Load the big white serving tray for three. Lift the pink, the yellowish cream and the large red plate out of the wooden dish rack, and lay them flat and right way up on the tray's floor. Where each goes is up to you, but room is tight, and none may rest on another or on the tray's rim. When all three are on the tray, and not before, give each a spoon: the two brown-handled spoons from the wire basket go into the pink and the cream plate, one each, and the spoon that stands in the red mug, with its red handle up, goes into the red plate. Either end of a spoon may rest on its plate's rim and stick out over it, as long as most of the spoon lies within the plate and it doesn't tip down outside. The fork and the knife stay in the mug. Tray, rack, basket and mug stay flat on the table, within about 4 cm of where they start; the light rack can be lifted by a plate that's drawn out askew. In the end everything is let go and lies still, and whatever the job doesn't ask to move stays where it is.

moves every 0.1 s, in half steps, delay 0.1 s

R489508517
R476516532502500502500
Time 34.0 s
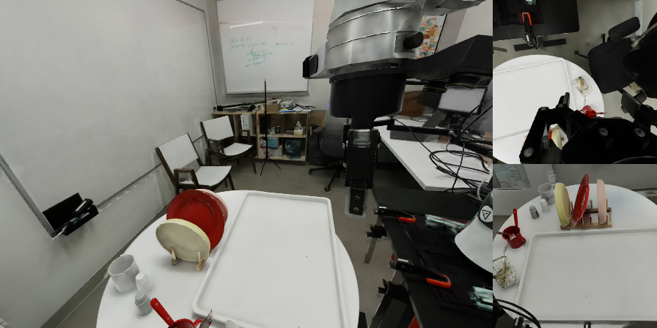C526 R537546305500598481455483413088e650442321

R451534567505498505489
R431548598508496507489
R413560622508496507483
R401566633507496505492
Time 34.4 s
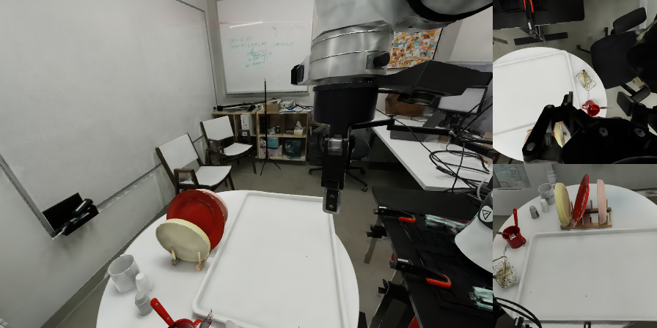C526 R530552316496599484455484412077e643442323

R394568637507494505484
R389570635507494505491
R387570634508494507485
R387570634508494507492
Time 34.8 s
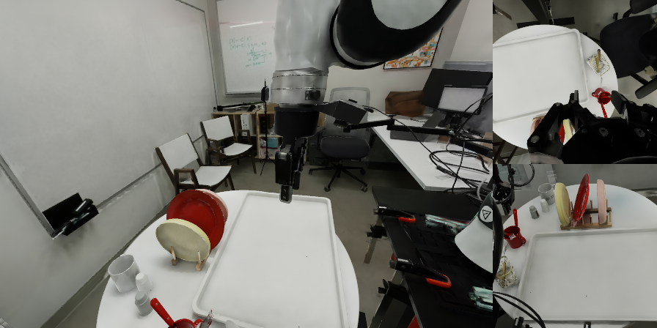C526 R516562336492599488456485411059e626442329

R387570634508494507486
R385568636508494507492
R385570636508494509488
R383570637508494511494
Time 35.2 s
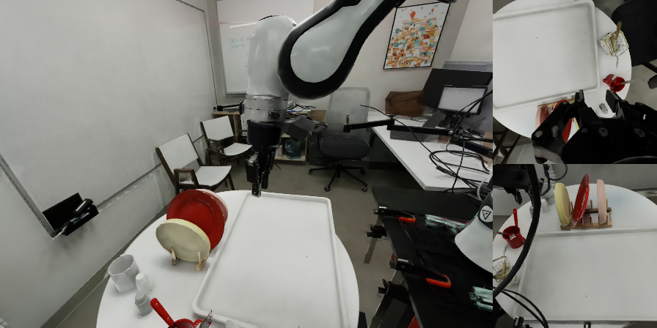C526 R502572356488599491458487410043e609447337

R384572639507494513489
R384572639507494515494
R384572639506494517492
R384572639504494520500
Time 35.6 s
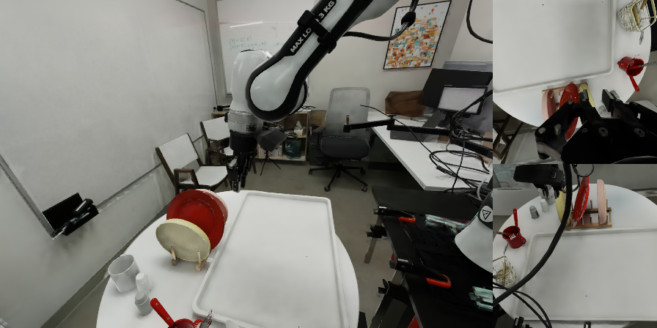C526 R487582376480598495460487409032e595457346

R381570637499494527495
R379570635496496531500
R385566624495496534500
R393560614494496532500
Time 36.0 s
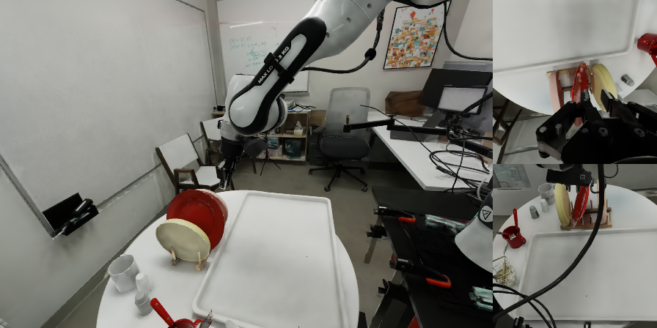C526 R474592396468595496464484408027e585470358

R410546586494498528500
R424532565495498524500
R442516537495498517500
R459504517496498511500
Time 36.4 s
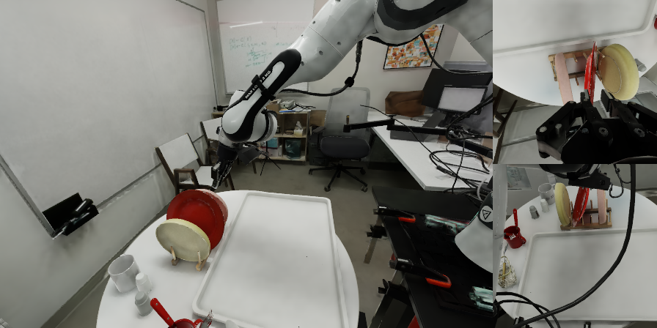C526 R465599408459591494466478408027e581480367

R471496506497498507500
R478494501
R484494499
R488496500
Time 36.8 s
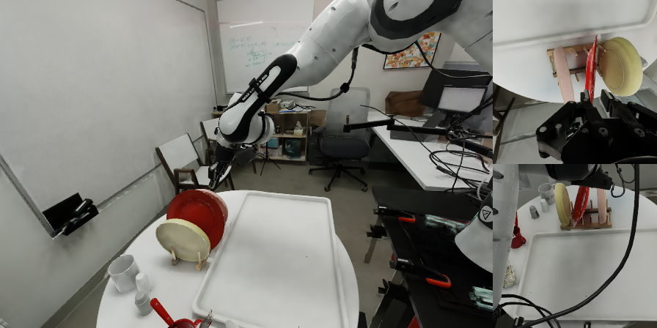C526 R462599409457590493467477408027e580483369

R492498500
R496500501
hold
hold
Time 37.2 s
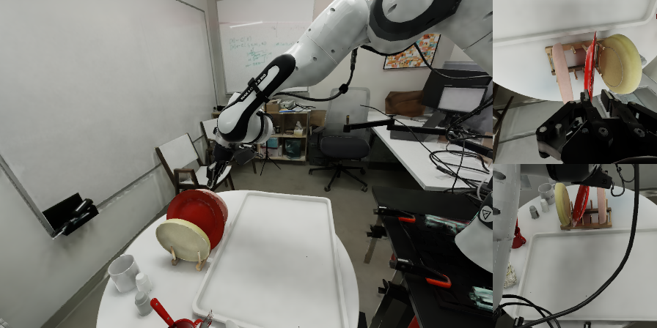C526 R461598409456589493467477408027e580484369

hold
hold
hold
hold
hold
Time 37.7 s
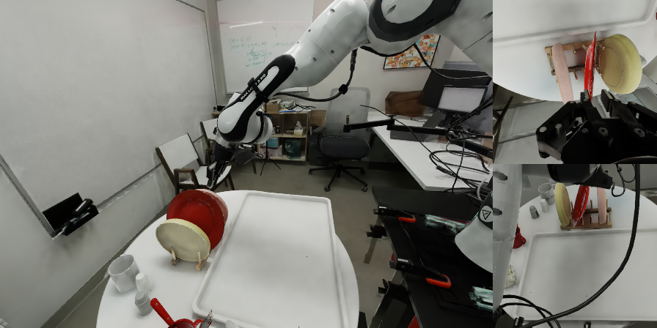C526 R461599409456589492468476408027e580484369

R496514499
R487526499502500500500
R477548497504500499500
R467566497506500499500
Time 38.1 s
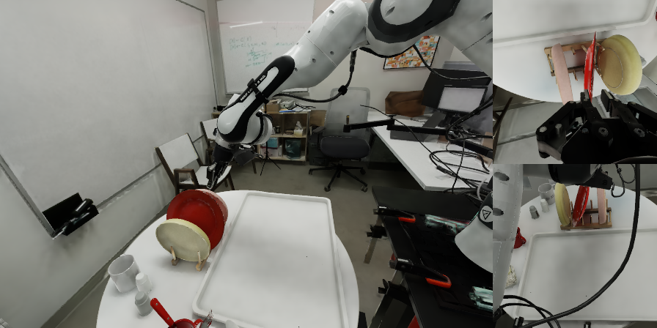C526 R460601408456590492468476409027e579487369

R460574496506500501500
R457574501508502500500
R461564508510502500500
R464552514510502500500
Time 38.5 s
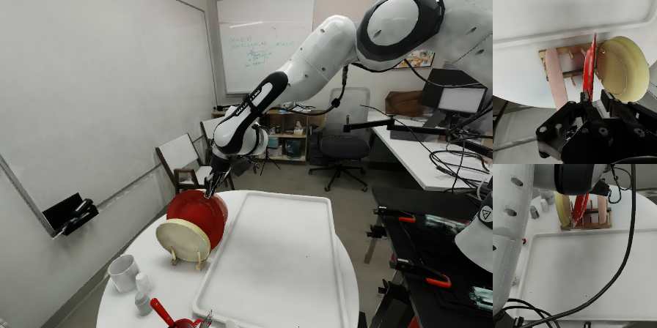C526 R457611406457590490468474409027e575494370

R472534514511502502500
R480518514510502500500
R487508515510502500500
R491504514510502500500
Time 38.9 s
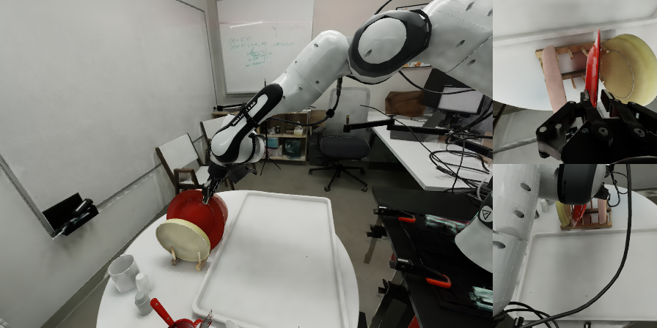C526 R454615406456589490468474409027e573499370

R492502512510502500473
R496504509510502498473
R495506507508502498476
R496504503506504499486
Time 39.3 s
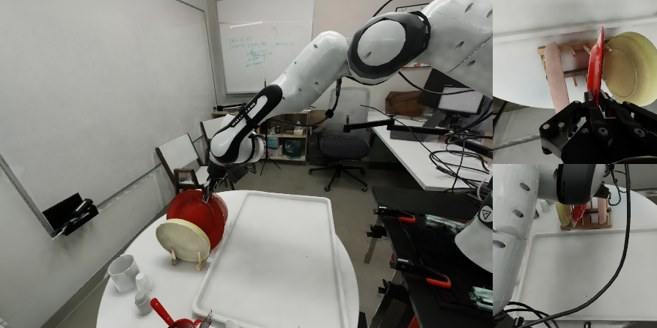C526 R453615407457590493469477408005e572499369

R496504503502504500495
hold
hold
hold
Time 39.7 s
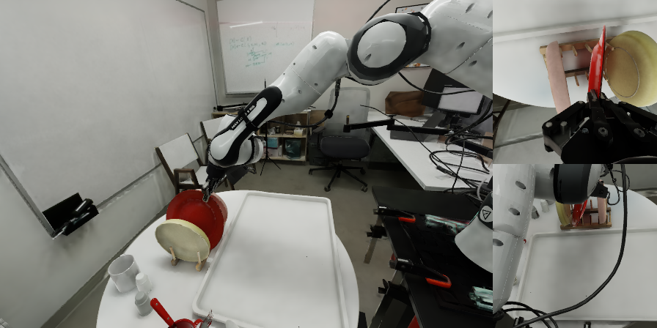C526 R453615407457590494468479408005e572500368

hold
hold
hold
hold
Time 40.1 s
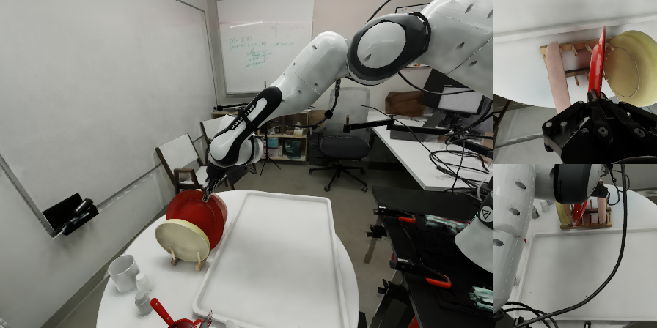C526 R453615408457590495467478408005e572499368

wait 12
R503486504
R503470505
R505438513
R508404521
R509376525
R515356523
R519368514
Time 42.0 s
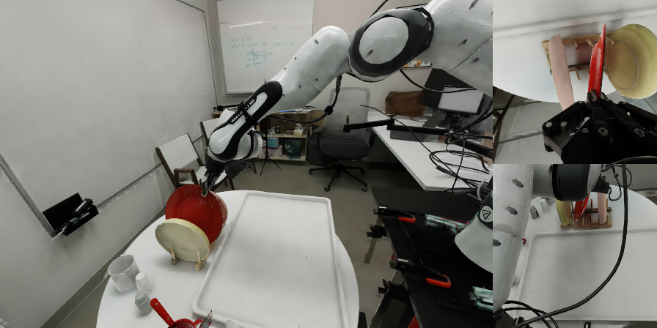C526 R451606412455589496466479408005e573496368

R524388505
R525424495497496496496
R526450488497496496496
R527466484497496495496
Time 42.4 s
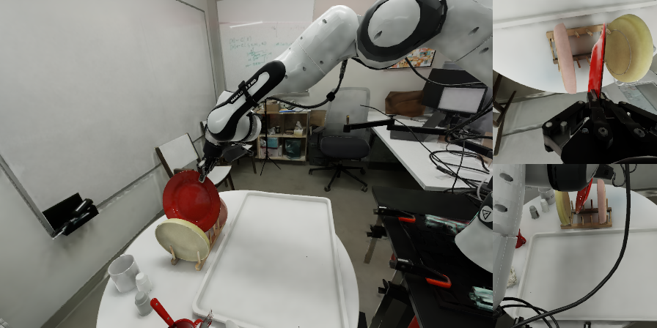C526 R451596415454589496466479408005e575491368

R525468483497496495496
R523466485497496496496
R522462487
R520462488
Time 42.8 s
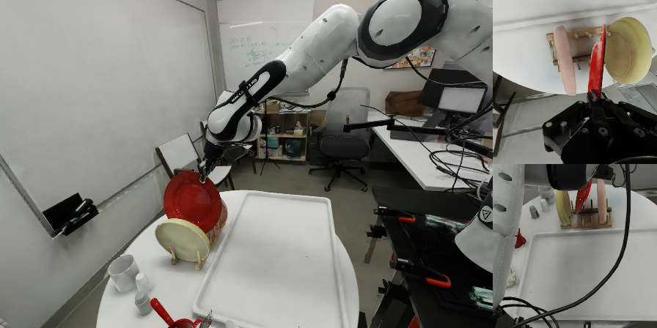C526 R452596414456590496466479408005e576490368

R514466491
R509474492
R503486493
R499496496
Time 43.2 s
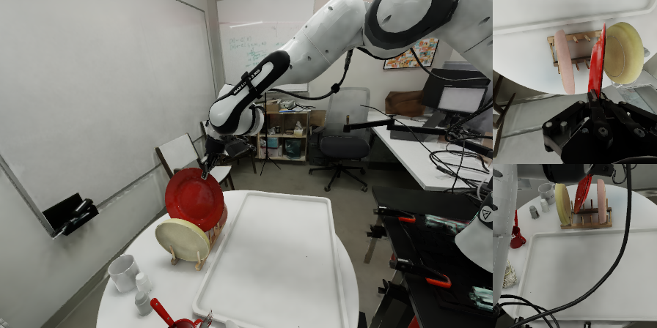C526 R455591413457590495467479408005e577486367

R495504497
R494506501
R493504504
R491502504
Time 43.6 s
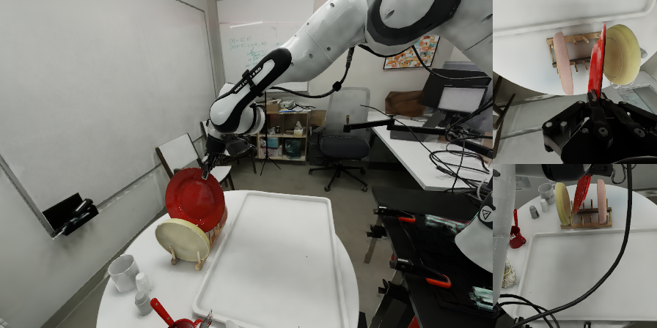C526 R455591412457590494467478408005e578485367

R491502504
R491502504
R491502504
R491502504
R491502506
R513492503
R535480503
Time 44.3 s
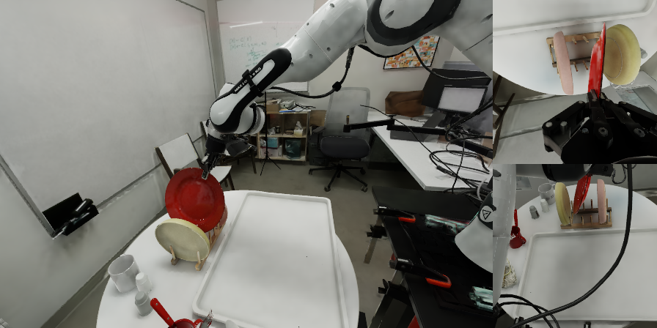C526 R455591412457590494468479408005e579484368

R585458499
R633436491
R669422477502482491496
R689416465503464485496
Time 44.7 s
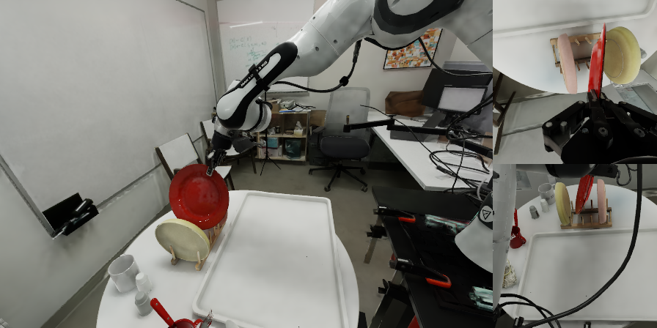C526 R467585415456589493472479406005e587476368

R674430454506444478496
R655448447505430474496
R626468449506422472496
R603482454508420472496
